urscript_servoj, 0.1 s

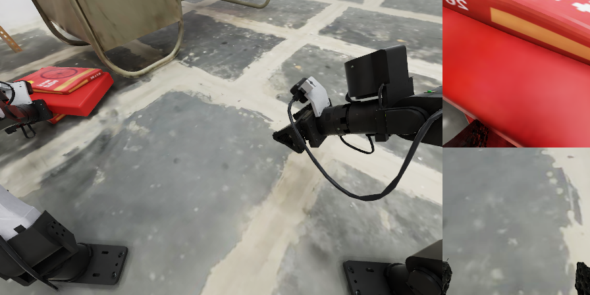R joints 24 76 43 -12 -20 -17, 304 -131 127, 47 58 -67, 76 -65 -2, 93. L joints 43 127 73 22 14 11, 446 690 38, 77 37 -52, 42 -91 -2, 36. Camera -17 7 462, 60 6 -80, 6 -100 -3
servoj([0.4271, 1.3205, 0.7434, -0.2019, -0.3458, -0.2942]) # right
rq_move(2) # right
servoj([0.7561, 2.2195, 1.2725, 0.3790, 0.2530, 0.1894]) # left
rq_move(157) # left

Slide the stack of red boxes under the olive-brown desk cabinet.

rq_move(0) # right
servoj([0.7768, 2.3186, 1.4180, 0.2520, 0.3302, 0.2453]) # left
rq_move(158) # left
